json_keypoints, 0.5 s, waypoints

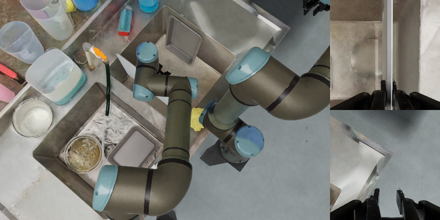R 117 -790 576, 0 0 -100, -86 -50 0, 31. L 472 -235 359, 0 0 -100, 0 100 0, 10. Camera 171 46 1575, 14 -17 -98, -78 -63 0
{"right": {"points": [116.5, -790.2, 696.5, 138.6, -777.3, 576.5, 94.6, -803.0, 576.5]}, "left": {"points": [472.6, -234.6, 478.7, 472.1, -219.6, 358.7, 472.1, -249.5, 358.7]}}

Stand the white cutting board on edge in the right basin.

{"right": {"points": [116.4, -790.2, 696.3, 138.6, -777.2, 576.3, 94.3, -803.0, 576.3]}, "left": {"points": [473.1, -223.9, 413.5, 472.7, -213.4, 293.6, 472.7, -233.4, 293.5]}}
